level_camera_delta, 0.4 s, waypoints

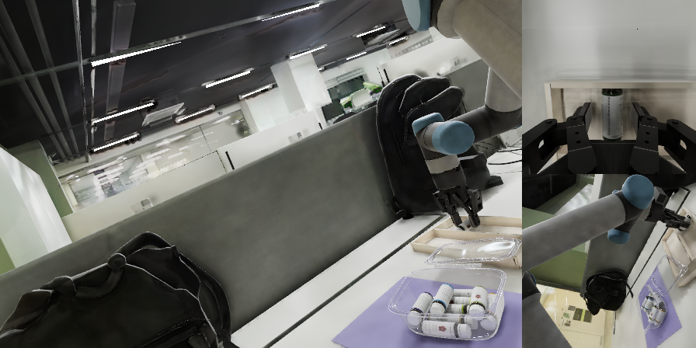R 429 407 950, 0 100 0, 39 0 -92, 44. Camera 435, -3 7 100, 92 40 0

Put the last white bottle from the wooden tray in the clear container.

R498501498500499500458
